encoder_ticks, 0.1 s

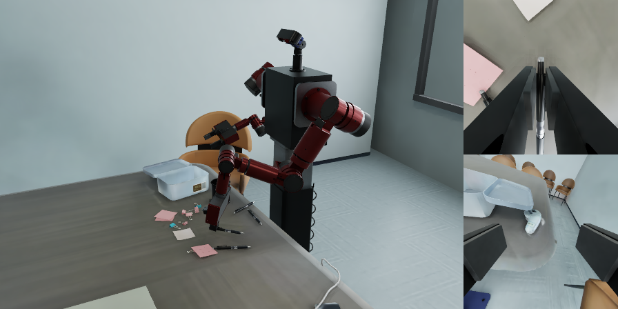R joints 51 -93 77 117 -50 -16 -155, 284 -429 139, 92 0 -38, 11 -96 27, 78. L joints -118 -99 105 -82 -10 101 15, 498 319 55, 11 -22 -97, -58 -81 12, 9. Camera 939 1740 890, -32 -88 -34, -94 34 0
2628,993,2922,3381,1481,1872,288,78,702,927,3246,1117,1931,3199,2215,9

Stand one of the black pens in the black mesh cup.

2628,993,2922,3381,1481,1872,288,78,693,896,3235,1135,1833,3194,2321,0
